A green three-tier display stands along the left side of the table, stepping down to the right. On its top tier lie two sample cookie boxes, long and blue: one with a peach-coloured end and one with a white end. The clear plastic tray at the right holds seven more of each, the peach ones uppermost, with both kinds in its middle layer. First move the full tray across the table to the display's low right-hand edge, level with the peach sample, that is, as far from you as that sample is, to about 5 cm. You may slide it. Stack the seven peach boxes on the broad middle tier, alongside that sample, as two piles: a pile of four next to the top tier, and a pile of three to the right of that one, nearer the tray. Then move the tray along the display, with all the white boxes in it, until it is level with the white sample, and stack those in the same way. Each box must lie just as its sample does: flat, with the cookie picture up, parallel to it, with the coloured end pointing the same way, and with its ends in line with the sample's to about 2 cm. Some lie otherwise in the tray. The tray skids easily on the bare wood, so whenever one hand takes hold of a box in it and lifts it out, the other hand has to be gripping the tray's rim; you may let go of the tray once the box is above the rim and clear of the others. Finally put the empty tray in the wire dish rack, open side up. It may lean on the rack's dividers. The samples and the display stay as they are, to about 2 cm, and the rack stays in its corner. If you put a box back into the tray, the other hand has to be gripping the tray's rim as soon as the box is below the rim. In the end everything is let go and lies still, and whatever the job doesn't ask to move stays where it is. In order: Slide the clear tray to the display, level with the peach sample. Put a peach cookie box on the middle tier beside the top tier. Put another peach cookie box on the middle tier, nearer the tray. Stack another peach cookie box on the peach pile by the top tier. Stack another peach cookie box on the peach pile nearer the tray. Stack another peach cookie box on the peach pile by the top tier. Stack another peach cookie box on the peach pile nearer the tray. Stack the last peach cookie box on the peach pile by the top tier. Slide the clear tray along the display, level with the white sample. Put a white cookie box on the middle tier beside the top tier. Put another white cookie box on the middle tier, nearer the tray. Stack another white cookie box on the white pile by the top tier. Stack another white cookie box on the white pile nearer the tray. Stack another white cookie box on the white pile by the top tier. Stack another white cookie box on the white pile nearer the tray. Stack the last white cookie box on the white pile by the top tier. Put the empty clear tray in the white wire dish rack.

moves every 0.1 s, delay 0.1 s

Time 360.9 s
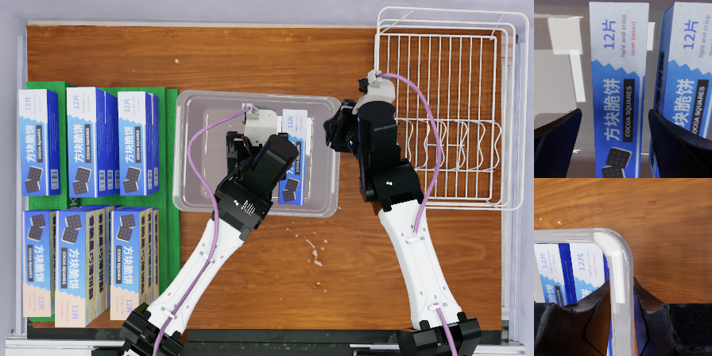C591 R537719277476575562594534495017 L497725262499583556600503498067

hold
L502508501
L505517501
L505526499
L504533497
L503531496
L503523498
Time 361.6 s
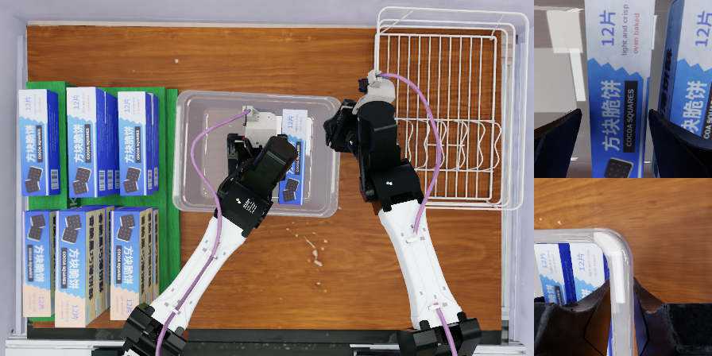C591 R537719277476575562594534495017 L496733261498584554600504498067

L505509502502501498460
L505502503503501498460
L504498503502501499460
L504498502502501499460
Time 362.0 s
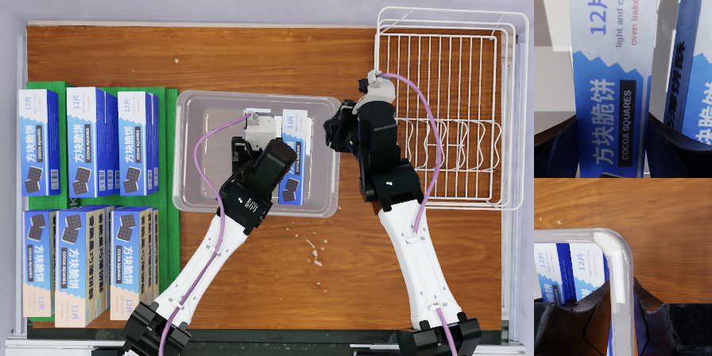C591 R537719277477575562594534495017 L496736260498584555600504498052

L504498502501501499460
L504498502501501499460
L502488500
L501478498
L498465498
L494453498
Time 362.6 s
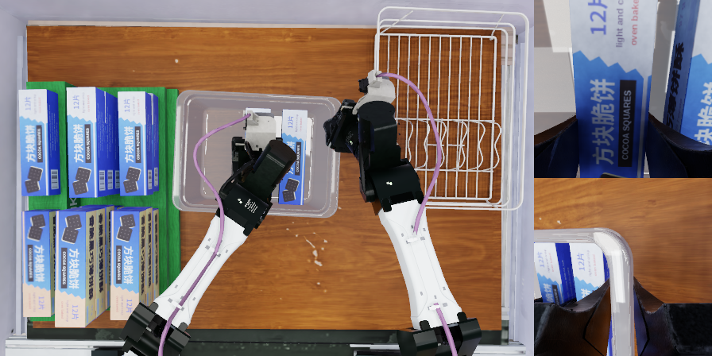C591 R537719276477575562594534495017 L496735260498584555600504498051

L487446500501502500490
L479446501501503501490
L471451501499503503490
L465457500498504505490
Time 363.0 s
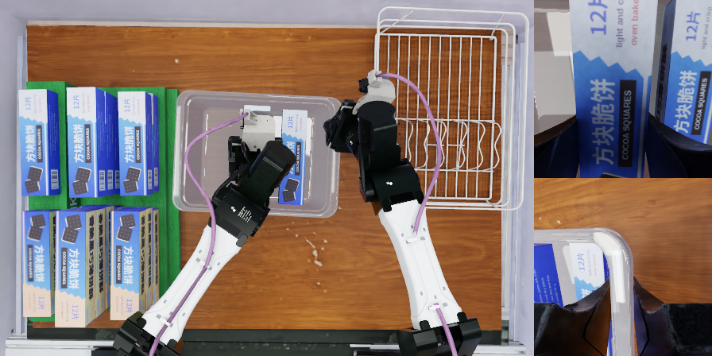C591 R537719276477575562594534495017 L495720260500582557600503496051

L461461501497503506490
L460463499497504506490
L462462499498504506490
L463460499498505506490
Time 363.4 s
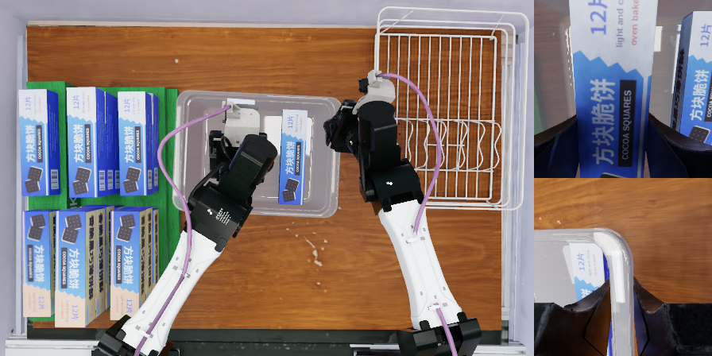C591 R537719276477575562594534495017 L485710262496582557600508495052

L462460500499504505490
L461461501499503505490
L457468501498502504490
L455471501497501503490
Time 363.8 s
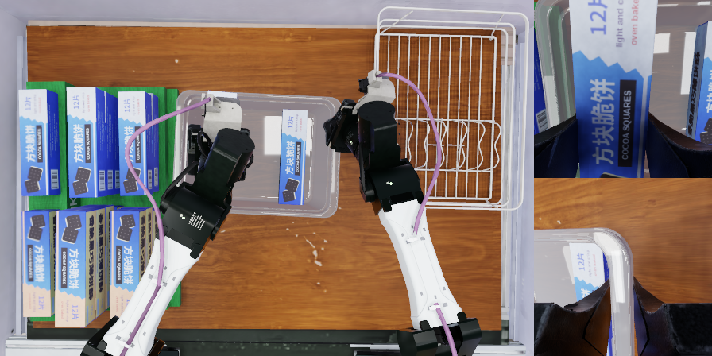C591 R537719276477575562594534495017 L476700264494581558599512493052

L453477501497500501490
L451481501
L451486500497499499490
L452487500498499498490
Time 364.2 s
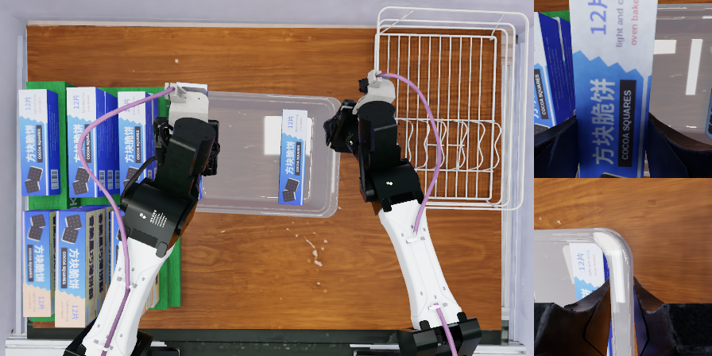C591 R537719276477575562594534495017 L462694266492581557599513496052

L454489499498498496490
L455491498497499495490
L456493499497499494490
L459494498497500494490
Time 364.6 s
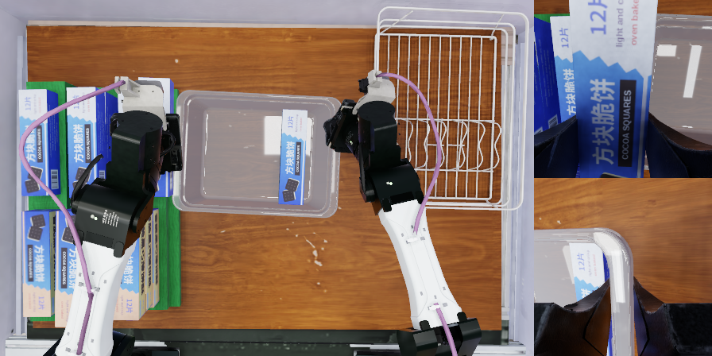C591 R537719276477575562594534495017 L448690267492582557600509501052

L470495497497501495490
L476495498498502495490
L482496500499502495490
L484495502500503495490
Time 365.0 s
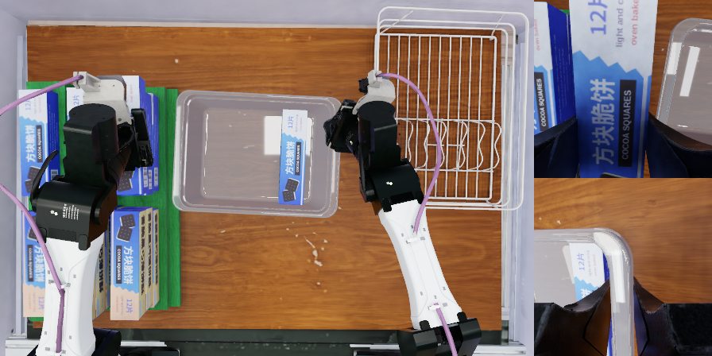C591 R537719276477575562594534495017 L439691268493583555600506504052

L485495503500502495490
L487494503501502496490
L492499501501502497490
L497506499499502498490
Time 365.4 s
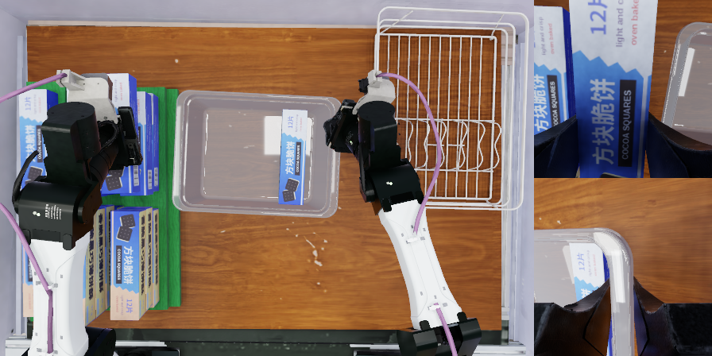C591 R537719276477575562594534495017 L435689269495583556600504504052

L499509498499503498490
L499507500
L499506501502502498490
L499501502503502498490
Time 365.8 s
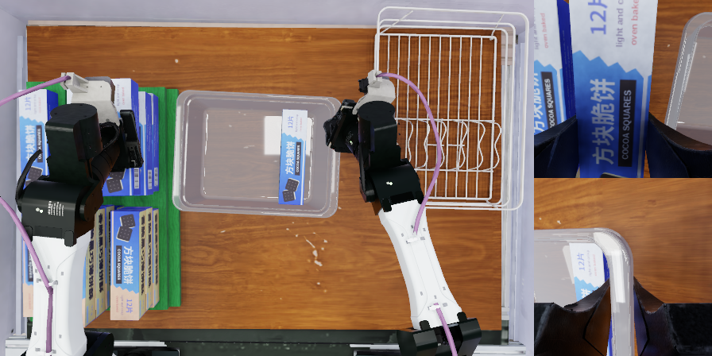C591 R537719276477575562594534495017 L435693267495585553600504503052

L499498503503502498490
L499495505503502498490
L499496505503502498490
L499498503
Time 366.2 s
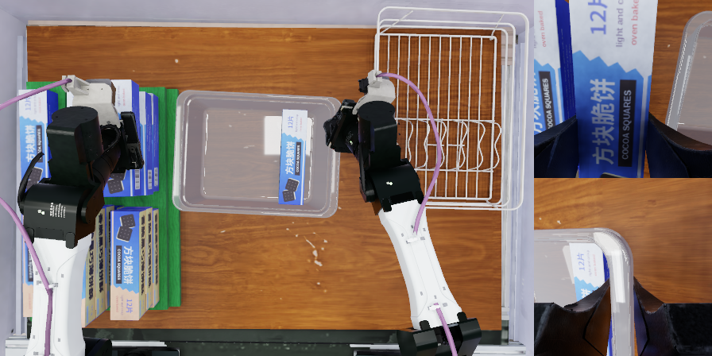C591 R537719276477575562594534495017 L435693267495584554600504503052

L499498503
L499498502
L498498501
L498499501
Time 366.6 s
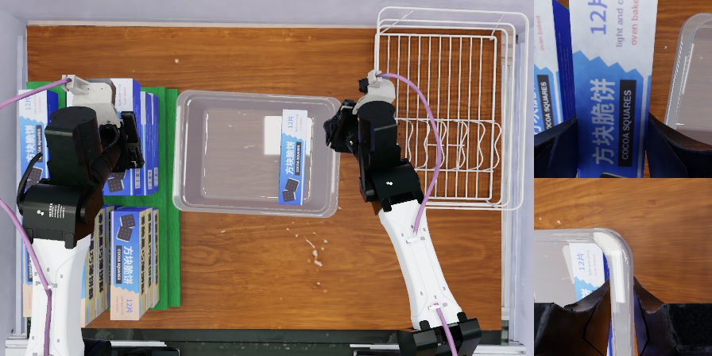C591 R537719276477575562594534495017 L435693267497583555600502502052

hold
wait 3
L500507500499499501490
L500514500499498501490
L500520499
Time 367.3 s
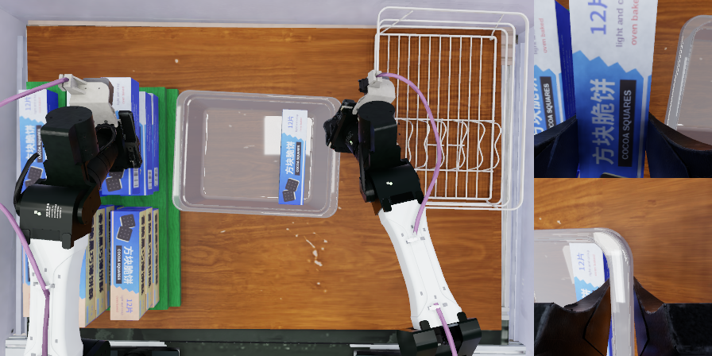C591 R537719276477575562594534495017 L435694268498583555600502502052

L500522499
L500516501
L500509502
L500502504503498500516
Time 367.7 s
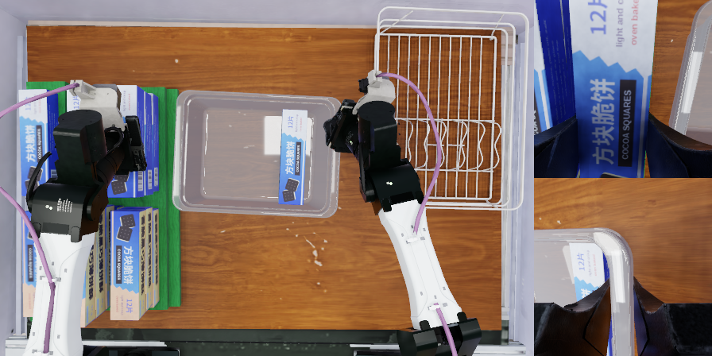C591 R537719276477575562594534495017 L435701266497585553600502501052

L500499503502498500516
L500497503502498500516
hold
L500502500
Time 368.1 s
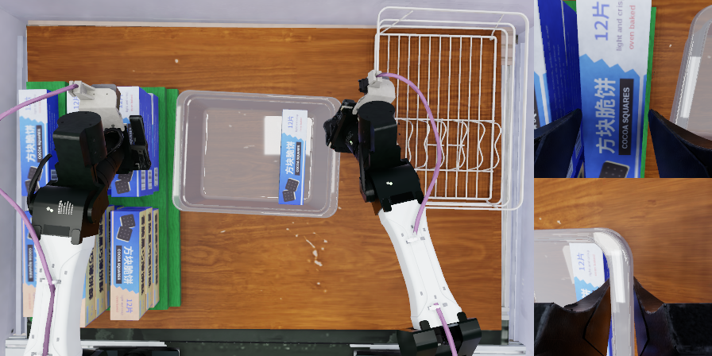C591 R537719276477575562594534495017 L435700267498583556600502502067

L500505499
L500505499
L500495495
L499484492
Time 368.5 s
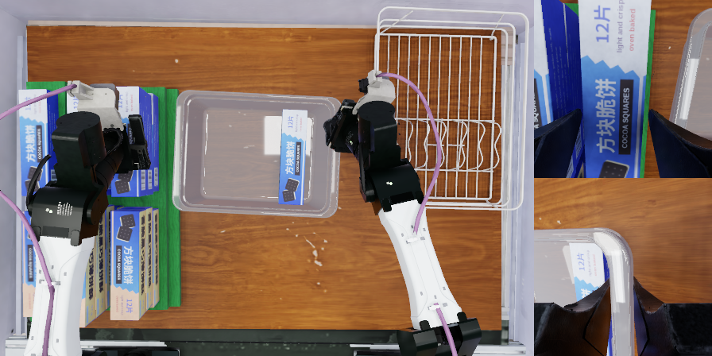C591 R537719276477575562594534495017 L435700267497583556600502502067

L501471492
L502460493
L514464498499502498500
L525481501497505496500
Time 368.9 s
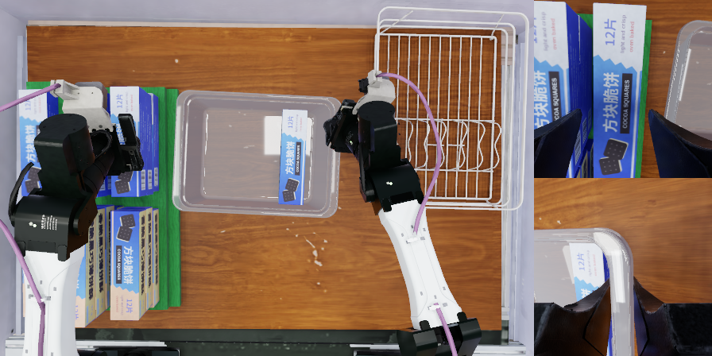C591 R537719276477575562594534495017 L434682267497577563600500504067

L540507499493508494500
L550523497490510493500
L556529493490511493500
L557525494492510492500
